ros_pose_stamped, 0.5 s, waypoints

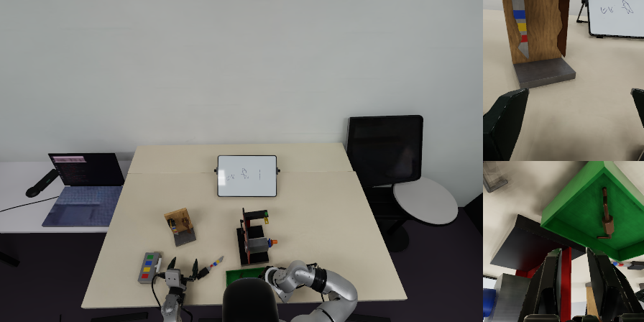R 220 -64 70, 38 30 -87, -67 74 -4, 22. L 290 230 58, 98 -17 -9, -16 -98 8, 82. Camera -55 12 1009, 67 -2 -75, -5 -100 -2
right_pose: {position: {x: 0.2197, y: -0.0643, z: 0.0695}, orientation: {x: -0.355, y: 0.901, z: 0.072, w: 0.240}}
right_gripper: {position: 0.0217}
left_pose: {position: {x: 0.2899, y: 0.2296, z: 0.0583}, orientation: {x: 0.739, y: -0.032, z: 0.667, w: 0.086}}
left_gripper: {position: 0.0818}

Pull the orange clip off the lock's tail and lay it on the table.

right_pose: {position: {x: 0.2382, y: -0.1139, z: 0.0838}, orientation: {x: -0.084, y: 0.948, z: 0.227, w: 0.208}}
right_gripper: {position: 0.0215}
